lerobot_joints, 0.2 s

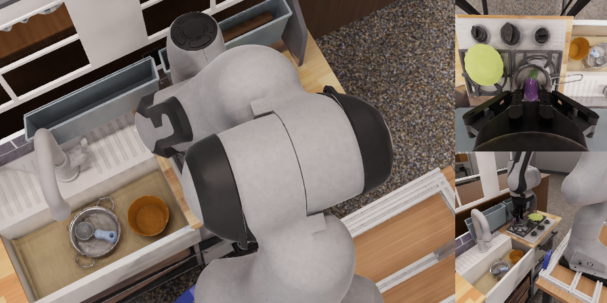R joints -35 5 25 -155 -7 159 131, 398 -59 59, -1 0 -100, -1 100 0, 27. Camera -61 124 1433, 26 -13 -96, -46 -89 0
{"j1.pos": -34.9, "j2.pos": 5.5, "j3.pos": 25.0, "j4.pos": -155.1, "j5.pos": -6.8, "j6.pos": 159.4, "j7.pos": 131.1, "grip.pos": 32}

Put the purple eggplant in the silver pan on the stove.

{"j1.pos": -34.9, "j2.pos": 5.0, "j3.pos": 25.0, "j4.pos": -155.4, "j5.pos": -6.6, "j6.pos": 159.3, "j7.pos": 131.0, "grip.pos": 0}
